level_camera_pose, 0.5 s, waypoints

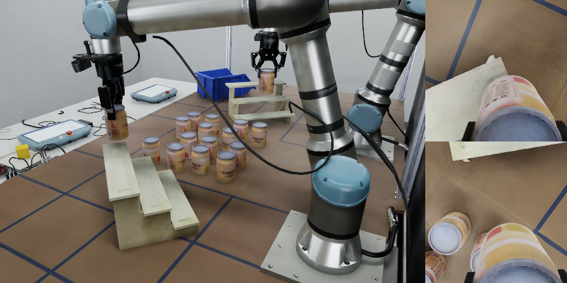R 223 315 1345, 0 100 0, 99 0 12, 65. L -284 328 919, 0 100 0, 7 0 100, 64. Camera 593, 0 41 91, 100 0 0
R556579586500600500599500512065 L429582480500600500507500600064

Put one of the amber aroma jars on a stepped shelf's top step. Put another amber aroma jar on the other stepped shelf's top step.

R556579586500600500599500512025 L427582473499600500507500600024
